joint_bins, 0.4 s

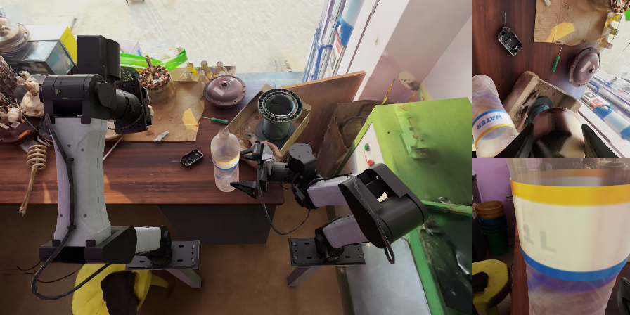R joints 27 79 12 56 -52 -6, 203 11 143, 18 98 -10, 98 -18 -3, 98. L joints -2 73 107 -90 5 -98, 245 219 356, 56 -10 -82, 83 11 55, 32. Camera -180 6 852, 51 1 -86, -2 -100 -2

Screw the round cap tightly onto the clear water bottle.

139 141 136 133 140 130 255 128 128 128 128 128 128 0
